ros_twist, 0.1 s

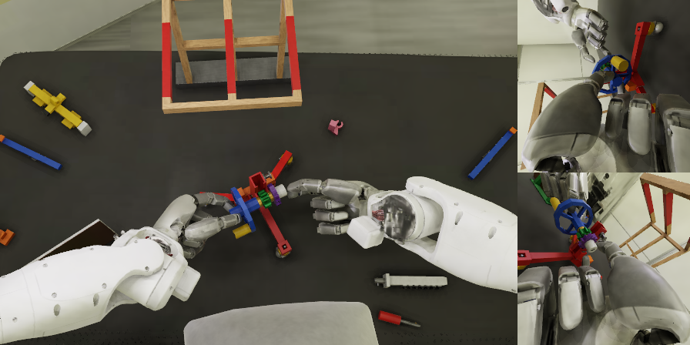R 436 -19 126, 4 100 -1, 0 1 100, 29, tips -50 -71 197, -46 -107 197, -28 -73 100, -8 -77 94, 10 -85 84. L 394 81 126, 16 -88 -45, 54 46 -71, 15, tips -45 82 190, -47 108 191, -28 77 99, -7 79 94, 11 85 83. Camera 170 35 1015, 32 1 -95, 2 -100 0

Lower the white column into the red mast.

right_twist: {linear: {x: 0.000, y: -0.016, z: 0.008}, angular: {x: 0.00, y: 0.00, z: 0.00}}
right_gripper: {position: 0.032}
right_thumb: {thumb_x: 0.000, thumb_y: 0.000, thumb_z: 0.000}
right_index: {index_x: 0.000, index_y: 0.000, index_z: 0.000}
right_middle: {middle_x: 0.000, middle_y: 0.000, middle_z: 0.000}
right_ring: {ring_x: 0.000, ring_y: 0.000, ring_z: 0.000}
right_little: {little_x: 0.000, little_y: 0.000, little_z: 0.000}
left_twist: {linear: {x: 0.000, y: 0.000, z: 0.000}, angular: {x: 0.00, y: 0.00, z: 0.00}}
left_gripper: {position: 0.000}
left_thumb: {thumb_x: 0.000, thumb_y: 0.000, thumb_z: 0.000}
left_index: {index_x: 0.000, index_y: 0.000, index_z: 0.000}
left_middle: {middle_x: 0.000, middle_y: 0.000, middle_z: 0.000}
left_ring: {ring_x: 0.000, ring_y: 0.000, ring_z: 0.000}
left_little: {little_x: 0.000, little_y: 0.000, little_z: 0.000}
